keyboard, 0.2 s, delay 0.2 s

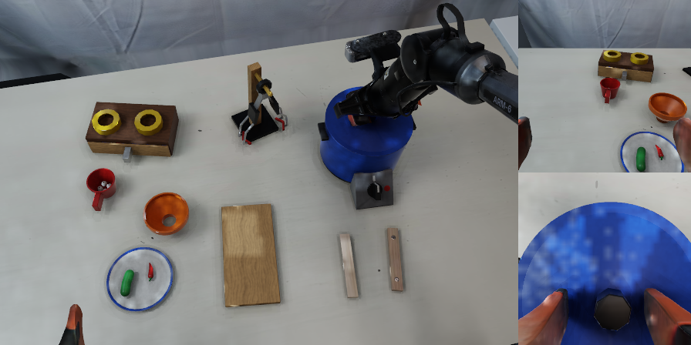R 188 619 491, -12 94 32, 95 1 32, 50. L -272 559 128, -9 26 96, 99 -2 10, 100. Camera 743, 0 86 52, 100 0 0

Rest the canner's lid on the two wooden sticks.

R> x4
